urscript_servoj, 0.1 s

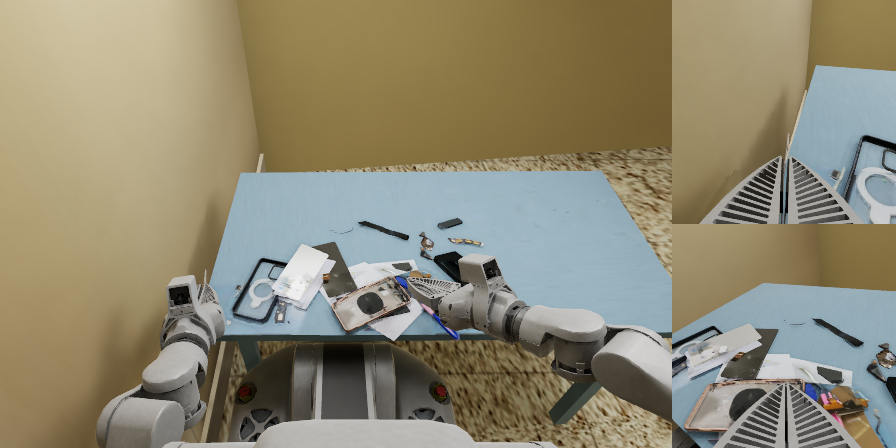R joints -120 -67 13 -136 69 -27 -3, 476 -139 81, 68 54 -50, 54 -83 -15, 0. L joints 117 6 -4 -152 -22 57 25, 477 291 59, 85 17 -50, 20 -98 0, 4. Camera -58 16 795, 70 0 -71, 0 -100 0
servoj([-2.0869, -1.1609, 0.2191, -2.3682, 1.2127, -0.4735, -0.0571]) # right
rq_move(255) # right
servoj([2.0462, 0.0971, -0.0636, -2.6449, -0.3813, 0.9940, 0.4428]) # left
rq_move(247) # left

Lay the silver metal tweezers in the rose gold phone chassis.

servoj([2.0363, 0.1036, -0.0442, -2.6403, -0.3777, 0.9950, 0.4433]) # left
rq_move(255) # left
